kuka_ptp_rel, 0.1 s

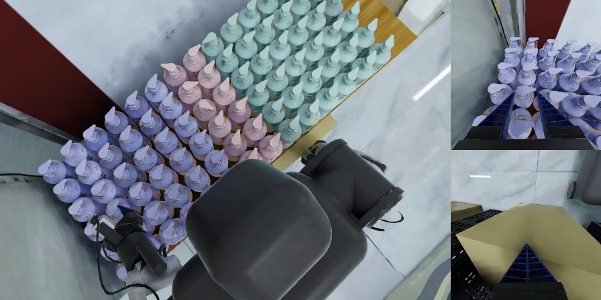R joints 9 -24 20 -42 11 12 122, 40 -443 -138, 10 -27 -96, -2 96 -27, 0. L joints 20 33 -22 -145 -16 64 46, 330 240 260, 80 7 -59, 9 -100 0, 50. Camera 119 -17 1230, 12 -12 -99, -69 -72 0

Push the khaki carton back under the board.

R: PTP_REL {A1 0.06, A2 0.42, A3 -0.97, A4 -0.15, A5 1.15, A6 -0.05, A7 0.02}
L: GRIP(50.4)
